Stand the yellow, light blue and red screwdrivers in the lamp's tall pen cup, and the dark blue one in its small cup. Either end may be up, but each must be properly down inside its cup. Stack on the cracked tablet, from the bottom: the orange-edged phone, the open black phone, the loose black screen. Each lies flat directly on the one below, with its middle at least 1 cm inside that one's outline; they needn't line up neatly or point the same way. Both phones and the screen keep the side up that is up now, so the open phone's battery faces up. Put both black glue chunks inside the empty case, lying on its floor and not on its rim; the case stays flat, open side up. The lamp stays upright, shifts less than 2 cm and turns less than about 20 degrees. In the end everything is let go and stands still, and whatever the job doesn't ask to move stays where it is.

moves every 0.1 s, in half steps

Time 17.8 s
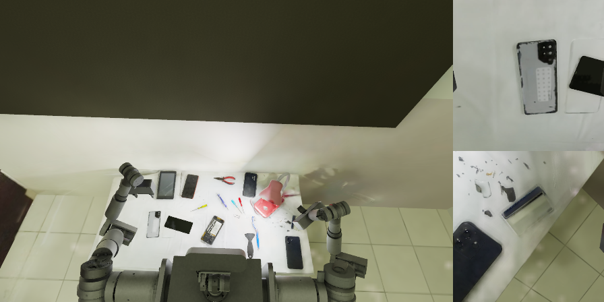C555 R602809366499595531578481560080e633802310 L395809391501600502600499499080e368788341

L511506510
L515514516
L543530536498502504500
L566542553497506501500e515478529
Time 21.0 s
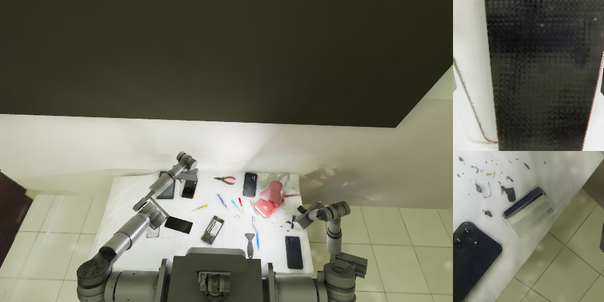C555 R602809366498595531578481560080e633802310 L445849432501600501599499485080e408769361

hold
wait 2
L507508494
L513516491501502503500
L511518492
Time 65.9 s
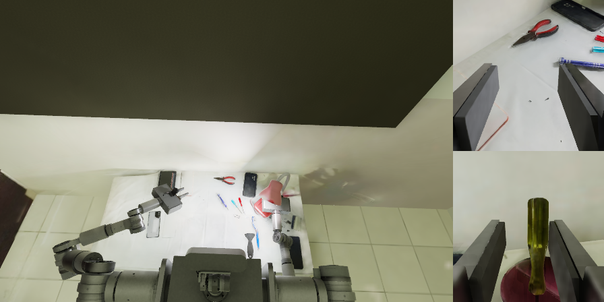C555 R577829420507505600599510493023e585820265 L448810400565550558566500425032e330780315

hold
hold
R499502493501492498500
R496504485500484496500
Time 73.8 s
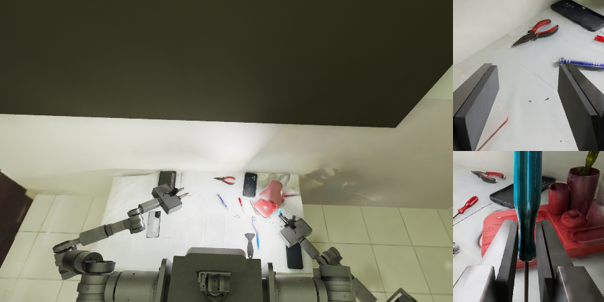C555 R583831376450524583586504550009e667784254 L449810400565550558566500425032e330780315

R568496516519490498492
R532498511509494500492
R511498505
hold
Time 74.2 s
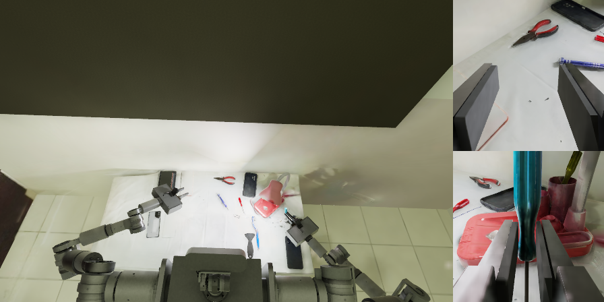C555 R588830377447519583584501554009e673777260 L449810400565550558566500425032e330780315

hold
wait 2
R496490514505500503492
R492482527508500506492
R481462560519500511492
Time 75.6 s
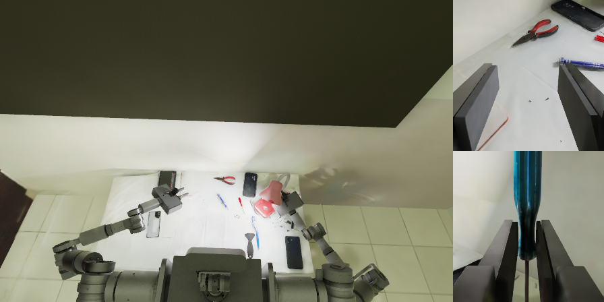C555 R575816416458491590590486541009e648803280 L449810400565550558566500425032e330780315

R494518526495528502492
R498528508490530502492
R500530500489532504492
R502530496491532505492
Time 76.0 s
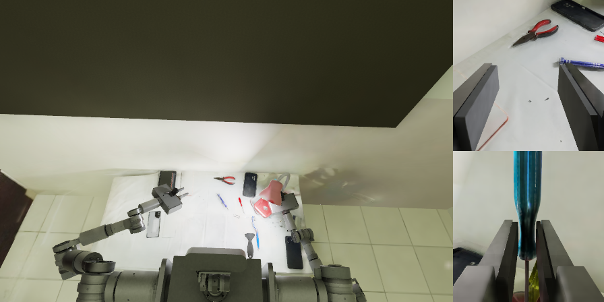C555 R576821419479497598597486520009e624815271 L449810400565550558566500425032e330780315

R501530498490530507492
R501530498490530507492
R501530498491532505492
R500526500491528505492
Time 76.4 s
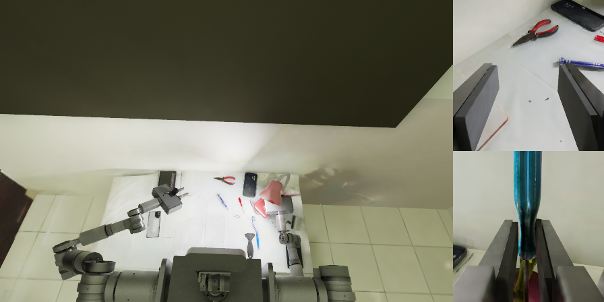C555 R578826419501502600599487499009e594820264 L449810400565550558566500425032e330780315

R498522499493522506492
R498510499496510503492
R496504498
hold
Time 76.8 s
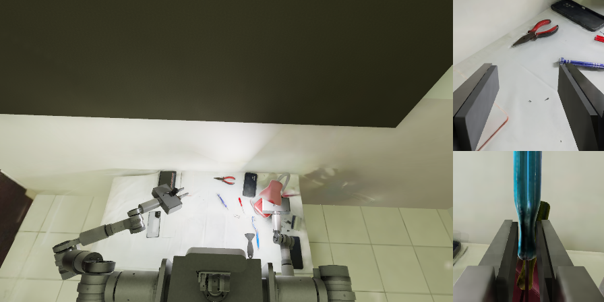C555 R577829419508505600599489493009e582819263 L449810400565550558566500425032e330780315

hold
hold
R500500500500500500514
R500500500500500500514
R500498500500500500506
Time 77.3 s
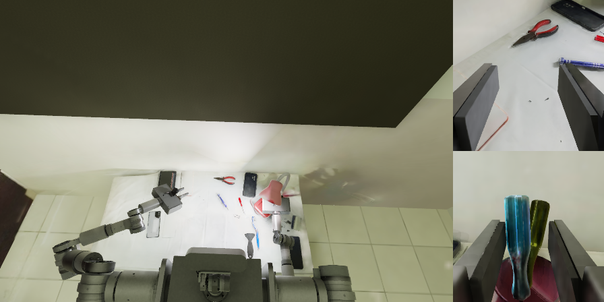C555 R577829419508505600599489493023e582819263 L449810400565550558566500425032e330780315

hold
hold
hold
R497502492500492504500
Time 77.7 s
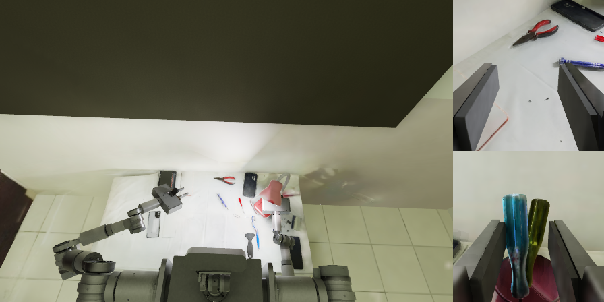C555 R577829419507505600599490494023e586819262 L449810400565550558566500425032e330780315

R493504486499484506500
R501506454497468507500
R509508425494456513500
R483524413485456495500
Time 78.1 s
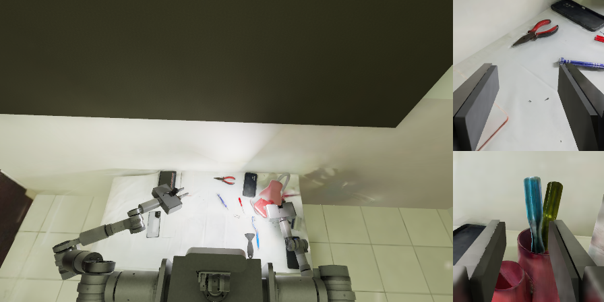C555 R575831408482509598598499518023e614818258 L449810400565550558566500425032e330780315

R447536411476458480500
R406536427471466478500
R387542445468472470500
R366524455466478473500
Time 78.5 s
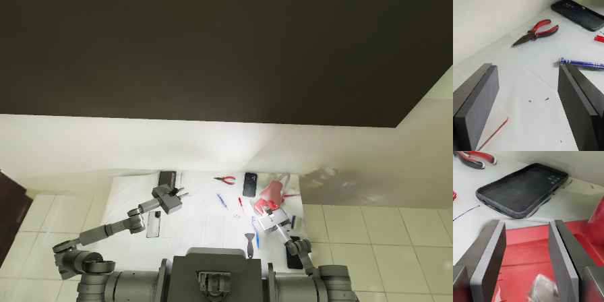C555 R555842392464538585589488543023e620815258 L449810400565550558566500425032e330780315

R362512460464482474500
R362498475455492479500
R364490489449502481500
R391476515449516483500e294488633
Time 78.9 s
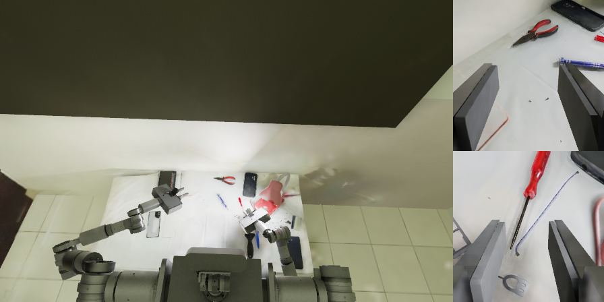C555 R532846386473573563586488550023e587819273 L449810400565550558566500425032e330780315

R422474534447524482500e324460660
R454462551451528477500
R479454563457530469500
R496450566463530465500e436396684
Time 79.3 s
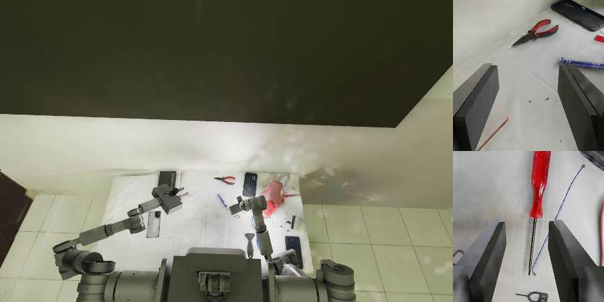C555 R526843394503594533593486534023e560807305 L449810400565550558566500425032e330780315

R507450565465526462500e462380676
R515490549482514481500
R502530525497504505500
R503544499499502511500
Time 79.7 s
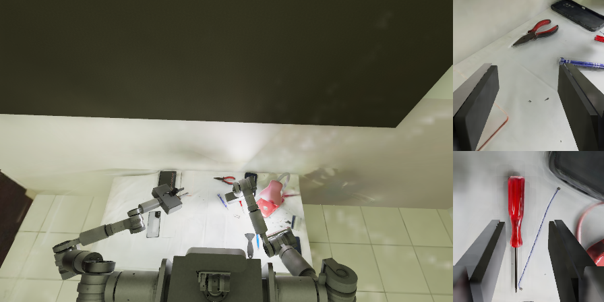C555 R527843402514597522594481527023e557796323 L449810400565550558566500425032e330780315

R505530494500502509500e538520498
R503514495e532512506
R512504503
hold
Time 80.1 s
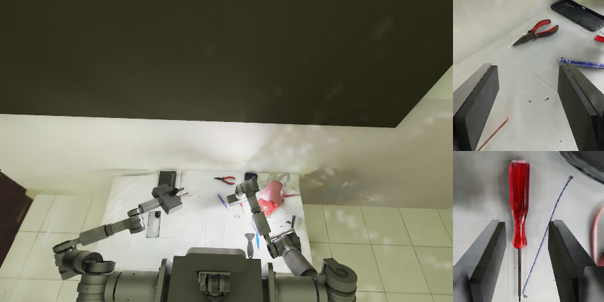C555 R528847401511597521595484527023e562799322 L449810400565550558566500425032e330780315

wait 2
R499514497501500507500
R499530497502500514500
R505538489500500509500
R507536486e529518489
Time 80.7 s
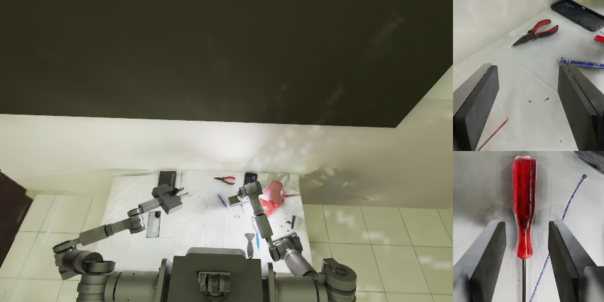C555 R527852400504597522596490526023e564802320 L449810400565550558566500425032e330780315

R502524492e528510502
R508516502
R504510502
R501506498
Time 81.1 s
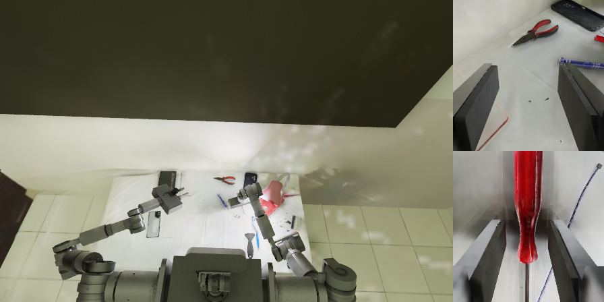C555 R528854400504597523596490527023e567803320 L449810400565550558566500425032e330780315

hold
Re513500506
Re513500506
R504500502
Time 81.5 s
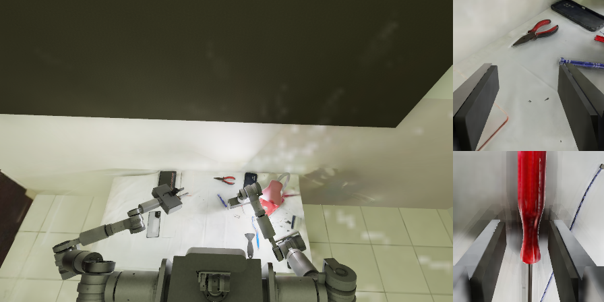C555 R528854400504597523596490527023e568803320 L449810400565550558566500425032e330780315

hold
hold
hold
R500500500500502500478
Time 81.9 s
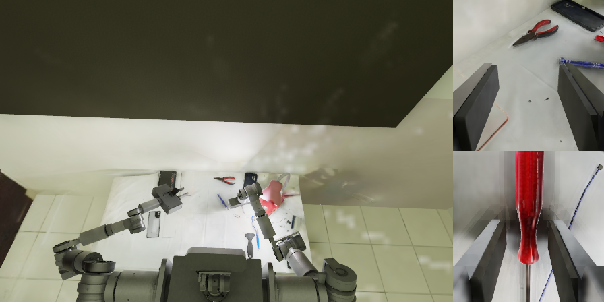C555 R528854400504597523596490526016e569803320 L449810400565550558566500425032e330780315

R500500500500502500478
R500500500500500500492
R500500500500500500492
R500500500502500501492
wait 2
